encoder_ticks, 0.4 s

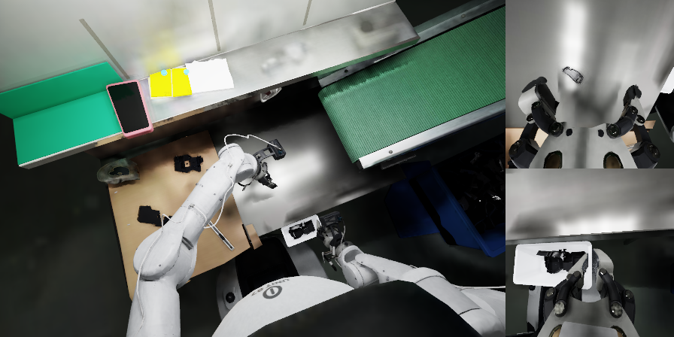R joints -133 -39 65 -113 -37 28 -16, 181 -265 -35, 74 9 -66, -1 -99 -14, 5. L joints 23 -95 -8 -46 30 -30 -50, 426 -129 44, -5 -44 -89, -98 -16 13, 120. Camera 233 -1 928, 25 -9 -96, -35 -94 0
537,1607,2783,763,1629,2368,1861,5,2306,962,1961,1529,2385,1707,1476,120

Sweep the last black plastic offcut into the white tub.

529,1622,2795,762,1642,2354,1862,0,2324,896,2000,1619,2448,1724,1544,120
